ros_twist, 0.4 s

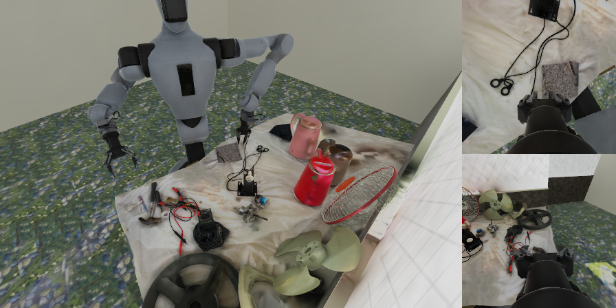R 290 -340 246, 78 20 -59, 24 -97 -1, 90. L 51 284 60, -1 -14 -99, -11 -98 14, 32. Camera 1007 -63 959, -69 20 -70, 28 96 0

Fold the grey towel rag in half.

right_twist: {linear: {x: 0.000, y: 0.000, z: 0.000}, angular: {x: 0.00, y: 0.00, z: 0.00}}
right_gripper: {position: 0.090}
left_twist: {linear: {x: 0.003, y: -0.001, z: 0.000}, angular: {x: 0.00, y: 0.00, z: 0.00}}
left_gripper: {position: 0.031}
